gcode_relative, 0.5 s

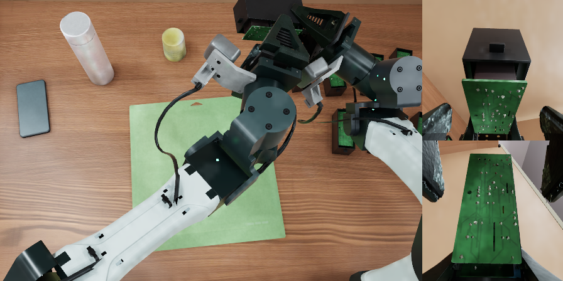R 429 -88 371, 48 83 30, -4 -32 95, 40. L 386 -50 384, 98 -19 -1, -5 -32 95, 68. Camera 45 49 863, 35 -1 -94, -2 -100 1

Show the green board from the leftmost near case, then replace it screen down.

T1 G91 G1 X-0.4 Y0.6 Z1.4 A0.1 B-0.1 C0.1 S29.4
T2 G91 G1 X0.2 Y0.3 Z0.0 A0.0 B0.0 C0.0 S68.0
